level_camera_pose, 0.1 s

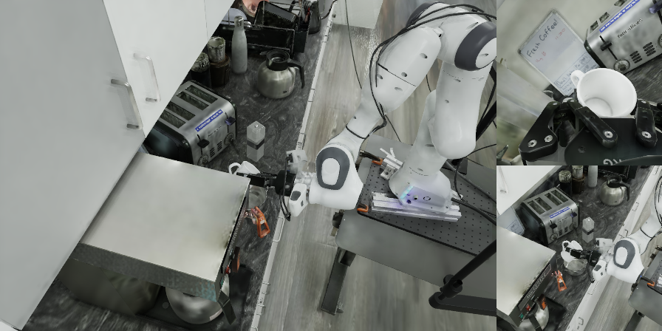R -7 830 656, -91 19 37, 39 68 62, 70. Camera 989, 1 77 64, 100 -1 0
R498708414409519537539568562070

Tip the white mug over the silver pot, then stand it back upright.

R498708414409519536526595516030
